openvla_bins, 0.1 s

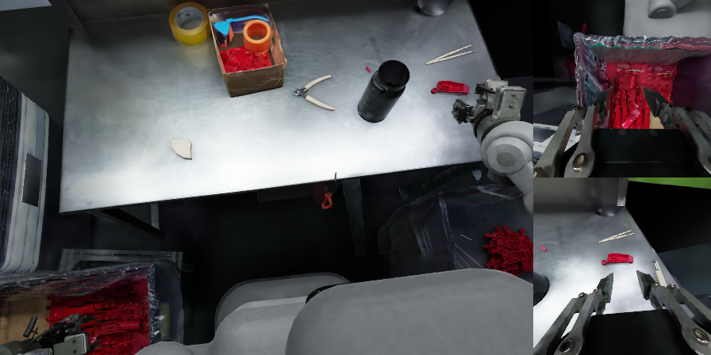R 494 -187 857, 22 -47 86, 97 4 -23, 45. L -422 379 864, 26 13 96, 16 97 -17, 56. Camera 849, 0 -30 -95

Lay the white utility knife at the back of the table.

140 130 130 120 129 131 128 128 128 128 128 128 128 162
